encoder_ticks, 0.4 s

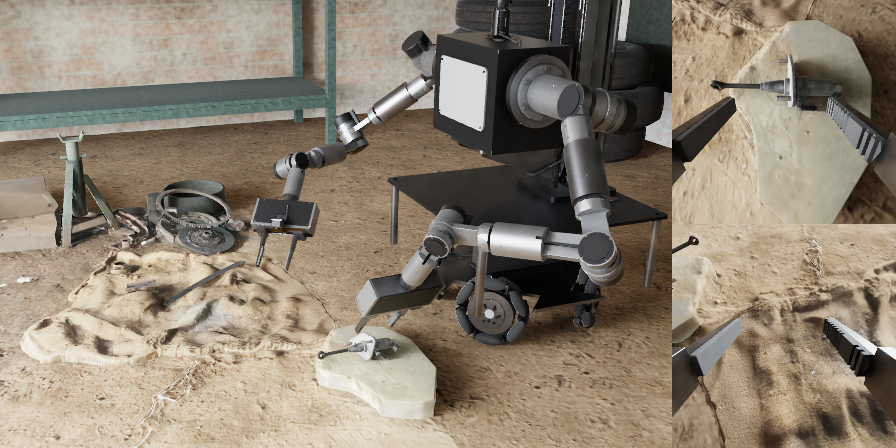R joints 136 -62 -139 -70 77 47 -36, 513 -147 111, 44 62 -65, 81 -58 -1, 70. L joints -108 -48 142 -109 -60 53 40, 395 240 108, 13 -59 -80, -99 -15 -5, 75. Camera 976 1621 881, -32 -88 -34, -94 34 0
3599,1341,462,1252,2920,2588,1635,70,821,1507,3662,813,1369,2656,2501,75

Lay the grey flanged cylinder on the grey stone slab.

3599,1341,462,1252,2920,2588,1635,70,816,1526,3654,792,1355,2665,2495,75
